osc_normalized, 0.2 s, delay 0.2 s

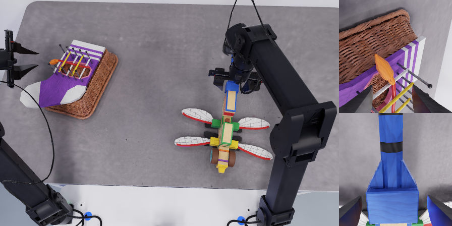R 383 -207 107, -2 -1 -100, -14 -99 1, 61. L 459 434 139, 52 -54 -66, 70 -18 70, 36. Camera -12 -14 824, 39 1 -92, 3 -100 0

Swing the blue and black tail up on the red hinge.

[-0.002, -0.003, -0.001, 0.001, 0.004, 0.000, -0.40, 0.000, 0.000, 0.000, 0.000, 0.000, 0.000, 0.18]
